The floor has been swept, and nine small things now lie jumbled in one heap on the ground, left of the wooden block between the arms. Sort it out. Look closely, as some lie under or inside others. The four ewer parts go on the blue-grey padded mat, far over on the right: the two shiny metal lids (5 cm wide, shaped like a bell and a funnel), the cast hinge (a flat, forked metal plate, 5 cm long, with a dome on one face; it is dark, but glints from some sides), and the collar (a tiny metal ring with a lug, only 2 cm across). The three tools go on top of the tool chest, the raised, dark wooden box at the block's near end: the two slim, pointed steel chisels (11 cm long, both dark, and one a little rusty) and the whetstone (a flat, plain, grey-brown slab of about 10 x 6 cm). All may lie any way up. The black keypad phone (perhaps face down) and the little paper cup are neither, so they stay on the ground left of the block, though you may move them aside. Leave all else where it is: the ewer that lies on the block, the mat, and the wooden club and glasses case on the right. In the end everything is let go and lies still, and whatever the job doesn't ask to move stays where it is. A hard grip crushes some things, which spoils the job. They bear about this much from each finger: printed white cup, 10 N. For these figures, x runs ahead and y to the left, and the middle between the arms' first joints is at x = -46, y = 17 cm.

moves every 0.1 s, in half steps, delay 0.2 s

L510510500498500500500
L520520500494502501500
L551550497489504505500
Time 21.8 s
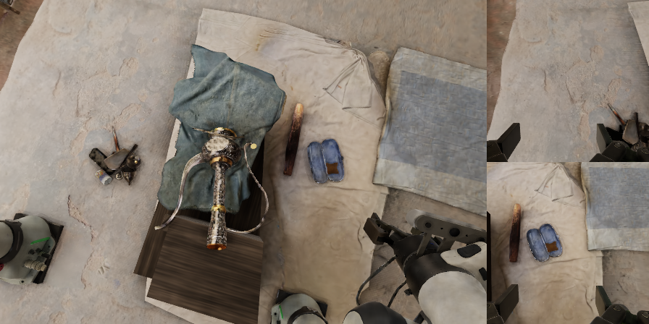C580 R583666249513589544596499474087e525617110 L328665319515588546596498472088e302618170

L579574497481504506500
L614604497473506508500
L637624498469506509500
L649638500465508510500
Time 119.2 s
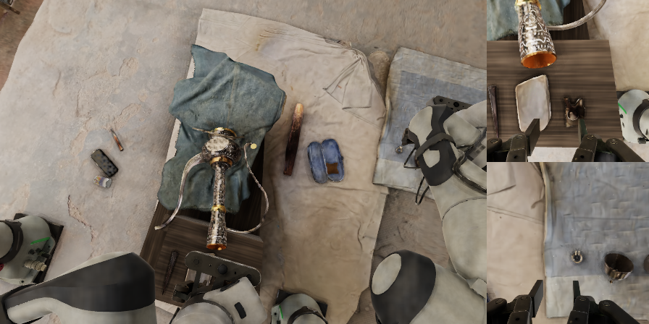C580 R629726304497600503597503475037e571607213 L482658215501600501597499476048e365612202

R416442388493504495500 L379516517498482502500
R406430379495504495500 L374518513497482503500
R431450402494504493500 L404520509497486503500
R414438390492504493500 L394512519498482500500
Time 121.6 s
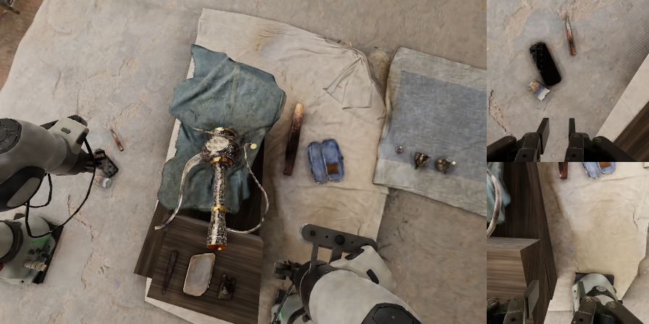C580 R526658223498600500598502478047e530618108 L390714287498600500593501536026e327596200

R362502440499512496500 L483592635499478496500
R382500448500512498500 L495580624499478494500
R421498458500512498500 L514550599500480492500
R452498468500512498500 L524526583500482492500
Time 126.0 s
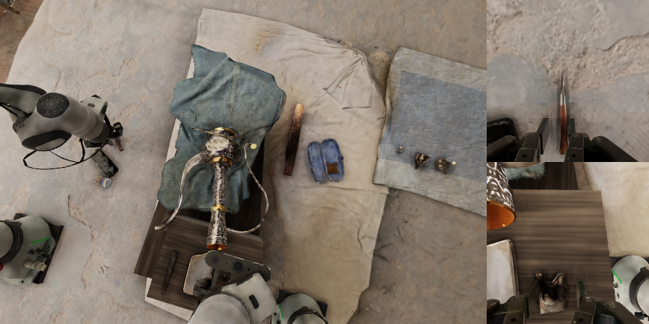C580 R492678211504600499597496474047e531628100 L381758316500600501587500550026e325601273

R483514489502502508500 L511516504
R485512489502502508500 L511514504
R486510491502502508500 L511512504
R484506491502500510500 L509512502
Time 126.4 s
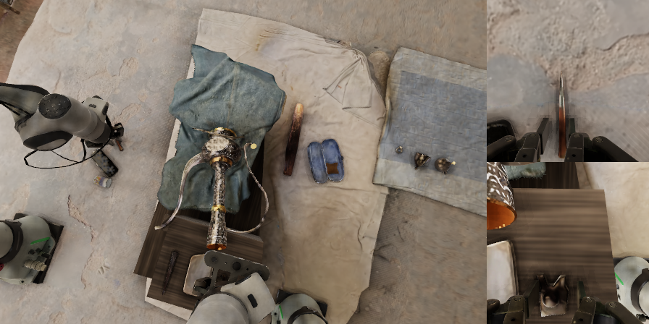C580 R492680211504600499597496474047e531629100 L381760316500600501587500550026e325602274

R481504490502500510500 L509512502
R486502493504500507500 L509512502
R493502495503500503460 L509510502498498500474
R497502497502500502460 L506508501498498500474
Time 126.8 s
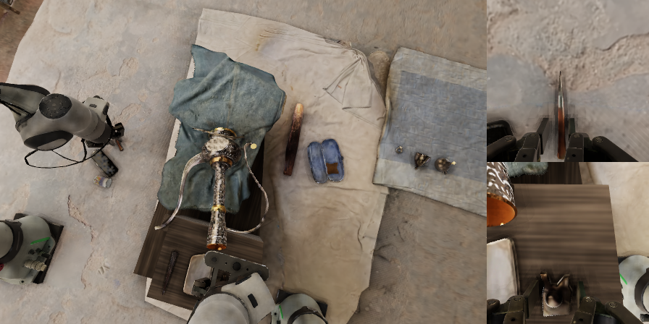C580 R491680210501600499597499474047e531629100 L381760316500600501587500550026e326603275

R500502498500500500460 L504506501500500500474
R500504500498500500464 L500502500500500500489
R500490498498500500464 L498502498500500500491
R502478498496500501464 L498502498500500500491
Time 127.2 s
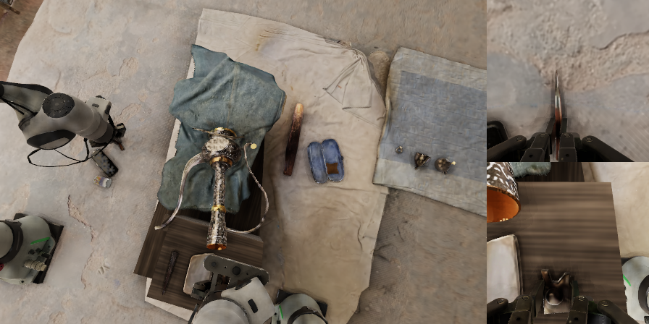C580 R490680210500600502597500474035e531632098 L383761317500600500586500550009e326604276

R502448498 L498490498500500500491
R502420498 L496478499
R525378503 L495452497
R554348511497502495490 L495428497
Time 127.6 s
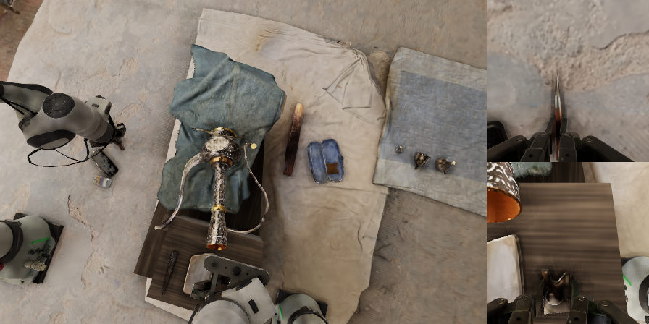C580 R489678209498600502597502474035e531632098 L383761317500600500586500550009e326603276

R614372532495502495490 L490382492
R660408549492502493490 L481344488503502505491
R696448561490502494490 L477338460506510509491
R647474545489504494490 L464372449511512514491
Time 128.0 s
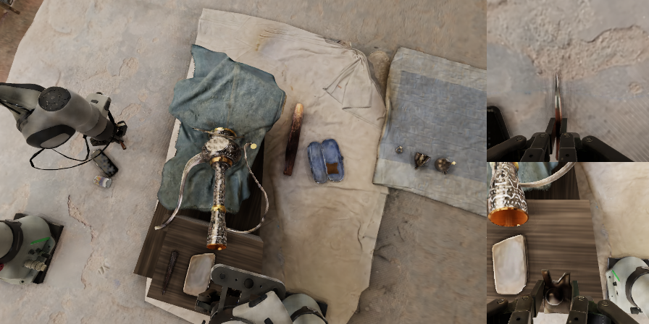C580 R500660211498600506597503475035e532629100 L389750316506600496585497552009e326599267

R652486546487504497490 L467380413514518517491e584460205
R662498558490502494490 L479382388514520517491
R691506577492502493490 L500368371513524512491
R697528596493504495490 L513356366516524507491
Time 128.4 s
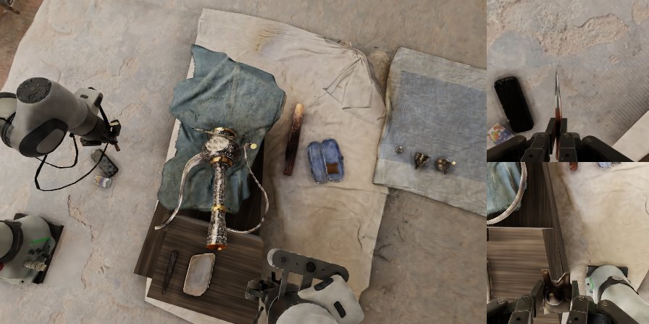C580 R522658218498600503597503475035e531624103 L391732306504600494588500547009e330592238

R696548608491504496490 L519352365515524503491
R684570619489504496490 L519356363513524501491
R673586626489504494490 L521362362510524498491
R668596629487502495490 L527364363507524496491
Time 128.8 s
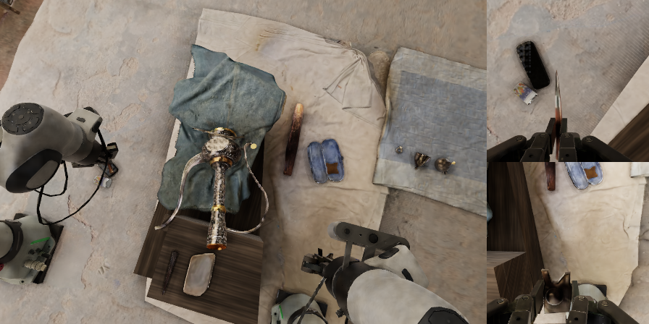C580 R545662229498600505597504475035e531616110 L396715287499600496593502537009e330593209

R666600631487502495490 L535366361505524495491
R668602631487502495490 L541368360503522493491
R671600632487502495490 L546368355501522494491
R673598634486500493490 L548370354501520494491
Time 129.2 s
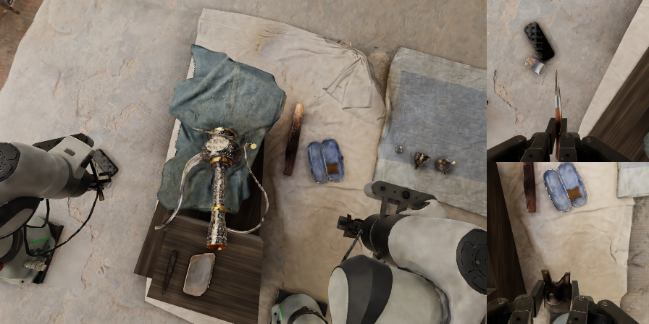C580 R568679250497600506597504474035e536600131 L403693264497600500597503523009e318602187

R676600637486500493490 L549372352499520494491
R678604637486500493490 L564380353499522494491
R680610638486500493490 L579388356497524495491
R680614638487500495490 L610412365497526497491
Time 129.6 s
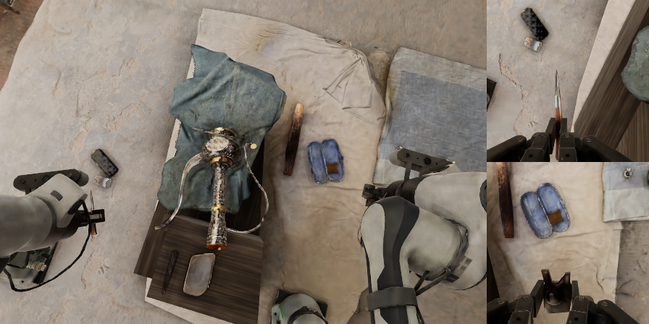C580 R589692268497600506596504474035e545591158 L411673243498600502599501512009e311605182

R676618639487500495490 L636434376494526499491
R673620642489500496490 L665466396490526502491
R669624645491500498490 L684484416486526503491
R667626645492500500490 L699496436486526503491
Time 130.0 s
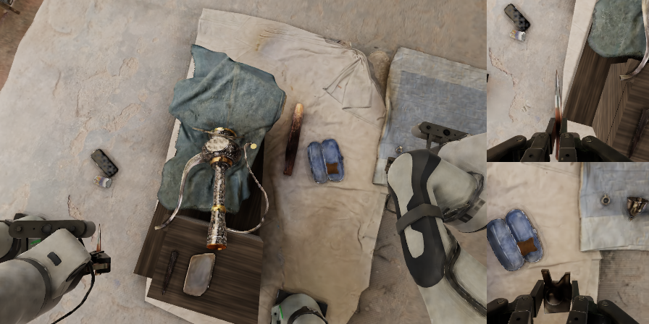C580 R611706285500600503596501474035e557593187 L427661225501600506600499499009e316604185

R667628643492498500490 L688498450486524503491
R626602605492498500490 L647490459486520501491
R621604602492498502490 L636480458487518499491e629518554
R581576568492500502490 L599482468492514500491e600530515
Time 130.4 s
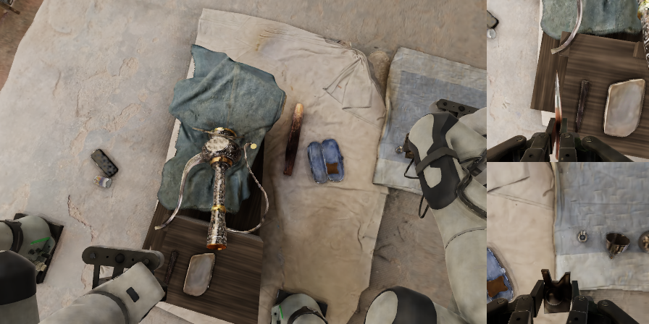C580 R632720304501600503596500474035e568604210 L454663217500600504599501489009e335599196

R594584582493500504490 L617498462498516502491
R599590585493498504490 L625514454499518506491
R609602593493498504490 L642528454503522505491
R595600579493498504490 L623544471506520509491
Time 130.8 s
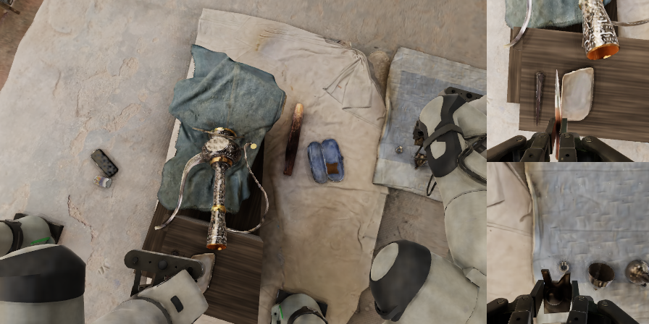C580 R644727315501600503596500473035e577618223 L470656212504600497599496484009e351602203

R577594563493500504490 L599554482508518508491
R550574540495500503490 L563550488506514509491
R528554523495498503490 L536538488504512507491
R514540507495498503490 L516524488499512506491
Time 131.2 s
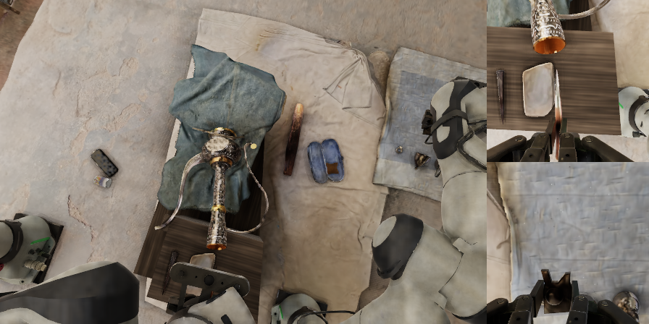C580 R655736325501600502596500473035e584633230 L485659209502600501598498479009e367612203

R506532499493498504490 L508518488497510505491
R505532493493500504490 L506520490495510503491
R504536491493500504490 L505524495493508506491
R507536494 L505524497495506505491
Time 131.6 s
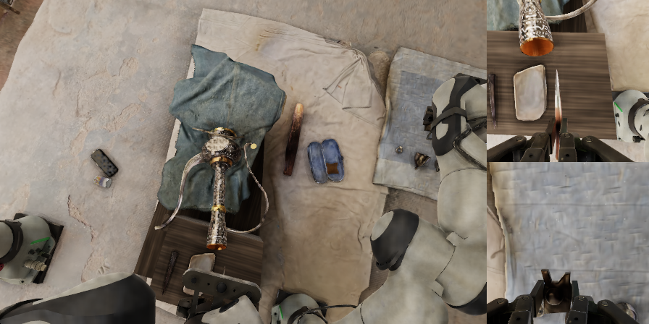C580 R656736327501600502597500474035e586639232 L486659208502600502597499477009e371616203

R508530498 L506520501
R507518503 L508512498
R505504503 L503504495
R500494502 L501498494
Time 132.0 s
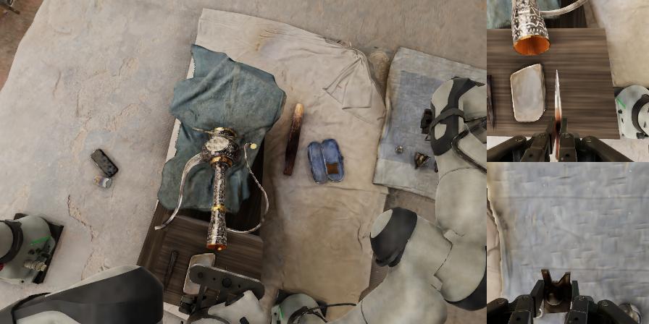C580 R657741326499600500596501474035e587642233 L487663208499600500597501475009e373618203

R500490498 L497494497
R499492496 L496494499
R499496494 L496496501
R498496492 L496498501
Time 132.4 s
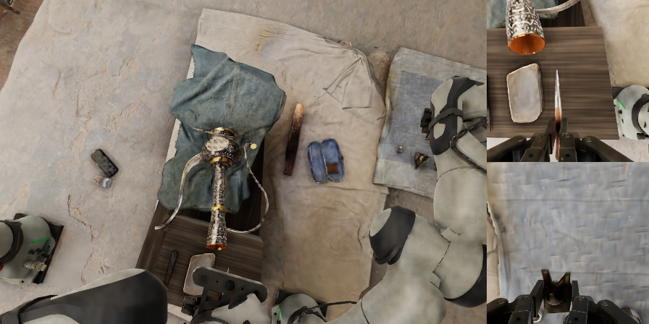C580 R657741327499600500597501474035e588644233 L488663207500600501597501474009e373619203

R498496492 L496498501
R498496492 L496498501
R498496492 L496498501
R498498492 L496498501
R498500492 L496498501
R499500494 L496498501
R497500497 L496500501
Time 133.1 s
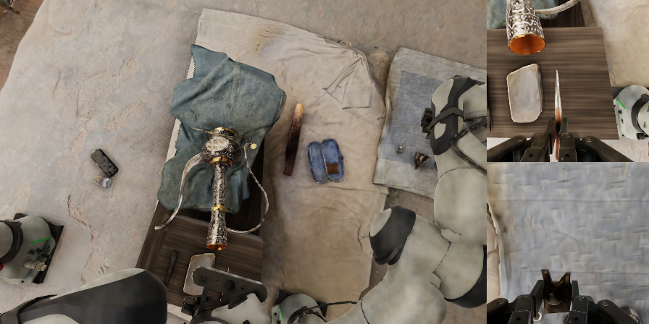C580 R657740326499600500597501474035e588643233 L488662207500600501597500474009e373618203

hold
hold
hold
hold
